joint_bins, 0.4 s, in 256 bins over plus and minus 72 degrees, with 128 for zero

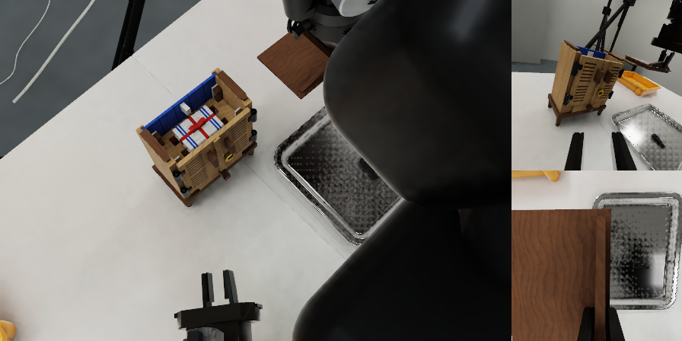R joints -94 -72 71 -119 -85 92 76, 307 -233 257, -5 -24 -97, -100 6 3, 8. L joints -34 71 -98 -113 -105 69 -66, 204 142 184, 79 -60 12, -60 -72 35, 23. Camera 106 162 884, 24 -24 -94, -71 -71 0

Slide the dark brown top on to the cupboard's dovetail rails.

113 164 127 134 121 139 160 0 128 128 128 128 128 128 128 137
